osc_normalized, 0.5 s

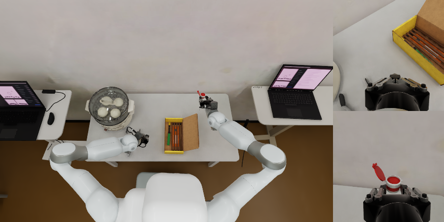R 730 -257 269, 83 15 -54, 17 -99 0, 38. L 471 130 109, 47 -30 -83, -62 -79 -7, 0. Camera 58 -16 1413, 43 1 -90, 3 -100 0

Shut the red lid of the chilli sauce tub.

[-0.137, 0.304, 0.017, 0.008, -0.005, 0.041, 0.39, -0.009, 0.243, 0.002, -0.018, 0.047, -0.222, 1.00]
